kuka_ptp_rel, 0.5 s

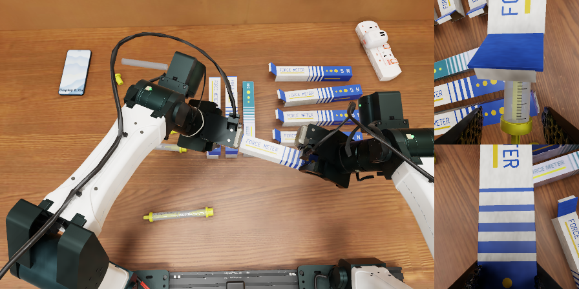R joints 1 75 58 -61 -29 -67, 248 -167 160, 17 49 -85, 94 -33 0, 32. L joints -25 100 81 -55 24 82, 319 28 160, 7 -48 -87, -93 29 -24, 43. Camera 68 26 801, 34 0 -94, -3 -100 -1

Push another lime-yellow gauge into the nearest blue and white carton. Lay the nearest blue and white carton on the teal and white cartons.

R: PTP_REL {A1 0.00, A2 0.00, A3 0.00, A4 0.00, A5 0.43, A6 0.00}
R: GRIP(29.3)
L: PTP_REL {A1 9.07, A2 5.24, A3 -0.77, A4 -2.26, A5 17.73, A6 9.71}
L: GRIP(43.6)
